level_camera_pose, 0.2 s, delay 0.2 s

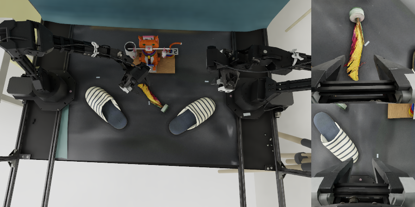R 231 727 280, -35 94 0, 4 1 100, 37. L -46 871 279, 48 76 -44, -67 -1 -74, 57. Camera 943, 1 97 23, 100 -1 0
R558682320465594500504501600037 L489718320548576456433499426057

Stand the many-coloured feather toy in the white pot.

R559681317472596501504500600038 L490719319549576457434500425058
